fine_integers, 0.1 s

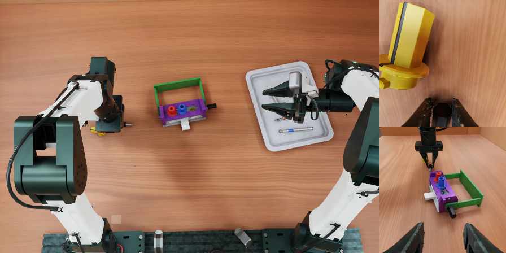R 340 -167 149, 13 97 -22, 99 -13 1, 32. L 335 241 13, 1 -1 -100, 100 -1 1, 15. Camera 17 19 892, 33 1 -95, -2 -100 -2
34047,-16677,14866,-14737,-13017,-11924,3187,33541,24147,1312,22174,22061,1,1485

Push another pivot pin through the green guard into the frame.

34043,-16668,14881,-14735,-13019,-11926,3208,33361,23834,1406,22077,22305,37,0
